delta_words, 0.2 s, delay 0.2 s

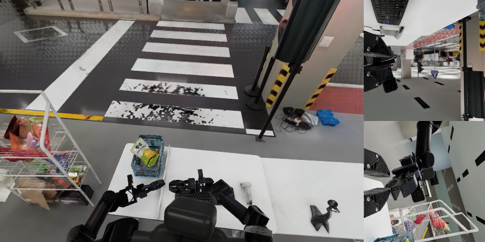R -50 1102 486, -100 0 -4, -4 26 97, 18. L -107 1092 505, 92 -1 39, -1 -100 -2, 15. Camera 1332, 1 72 69, 100 -2 0

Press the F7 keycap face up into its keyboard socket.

R left 10 up 5 away 7 tipaway 8 open 1 L right 7 down 7 near 7 tipnear 8 close 15
